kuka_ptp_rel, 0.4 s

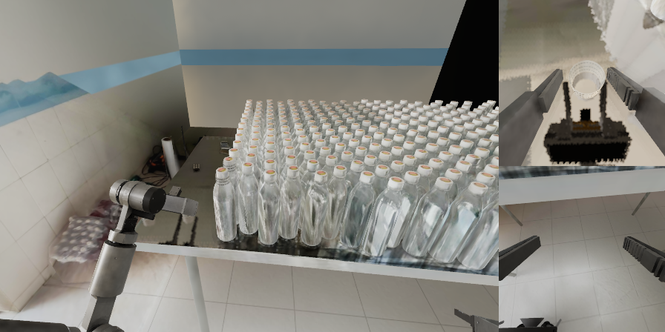R joints 108 -73 -74 -125 22 98 -1, 517 -409 -4, 73 -2 -68, -3 -100 0, 92. L joints -116 -100 99 -111 11 94 -3, 682 364 24, 70 -2 -71, -3 -100 -1, 50. Torso joints 628. Base. Head 14 30. Camera 134 12 535, 84 21 -50, 23 -97 -1

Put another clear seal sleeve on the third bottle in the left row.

L: PTP_REL {A1 0.04, A2 0.00, A3 0.00, A4 0.23, A5 0.01, A6 -0.18, A7 -0.04}
L: GRIP(42.6)
